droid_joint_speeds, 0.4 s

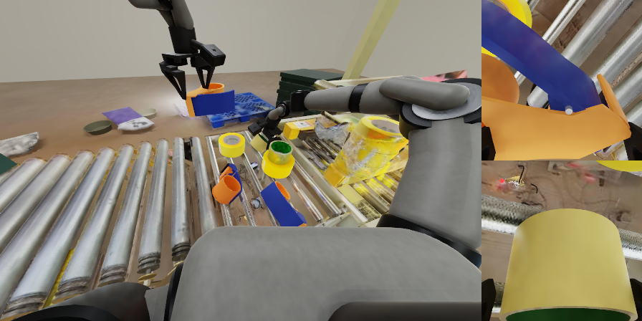R joints 49 169 73 -88 52 -3 -58, 593 -51 39, 11 23 -97, 81 54 22, 89. L joints -105 52 -74 -81 17 -12 -95, 488 194 287, 1 -1 -100, -83 56 -1, 82. Torso joints 393. Base. Camera 60 61 417, 72 -2 -69, 0 -100 2

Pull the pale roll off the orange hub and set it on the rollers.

[-0.18, -0.12, 0.03, 0.00, 0.06, -0.04, -0.22, 0.00, -0.06, -0.03, -0.14, 0.04, 0.06, -0.02, 0.05, 0.53, 0.000, 0.000, 0.000, 0.000]
